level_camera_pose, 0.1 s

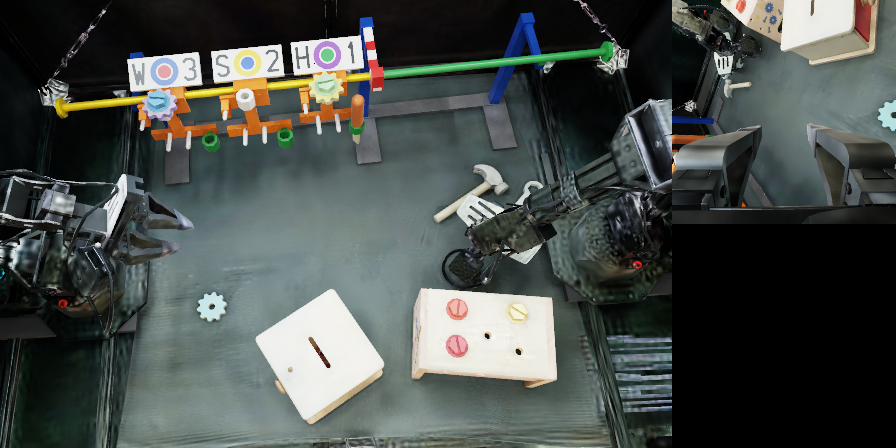R 310 991 405, 40 80 44, 74 0 -67, 20. L -239 752 284, 79 62 -2, -56 69 -46, 38. Camera 1003, -2 93 37, 100 2 0
R577748351540580544574500433020 L440688321579562498444569454038

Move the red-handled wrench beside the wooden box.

R577743351540581543574500432000 L440688321578562498444569453039
